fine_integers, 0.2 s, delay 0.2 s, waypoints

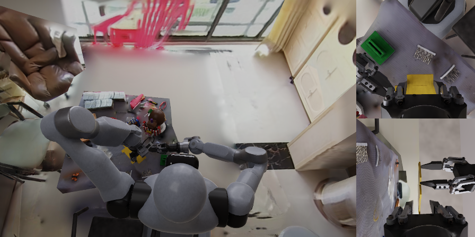R 341 206 137, -14 99 2, 0 -2 100, 36. L 278 240 145, 0 0 -100, -75 67 0, 56. Camera -130 -1 1291, 52 3 -86, 8 -100 1
34095,20595,13652,1495,-21300,-21678,3611,27808,23955,14498,12811,-28656,-36,5576

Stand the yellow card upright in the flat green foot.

33855,22848,13573,1471,-21430,-21587,3570,27824,23957,14510,12940,-28682,-35,4254
